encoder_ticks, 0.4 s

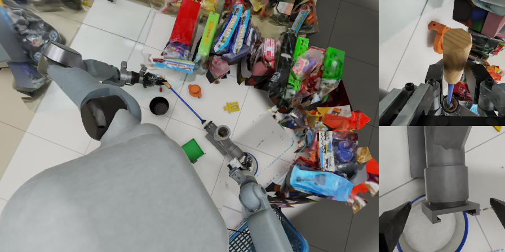R joints -12 33 -74 112 3 -29 -14, 328 -101 156, 29 38 -88, 90 19 38, 90. L joints 103 -30 -6 -60 -133 33 56, 207 472 127, 79 -45 -42, 50 6 86, 23. Camera 109 29 1191, 8 14 -99, 86 -51 0
1916,2426,1203,3320,2078,1721,1886,90,3217,1702,1982,1369,540,2427,2680,23

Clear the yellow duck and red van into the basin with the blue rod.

1900,2463,1202,3277,2081,1728,1901,91,3214,1702,1983,1368,539,2426,2680,0
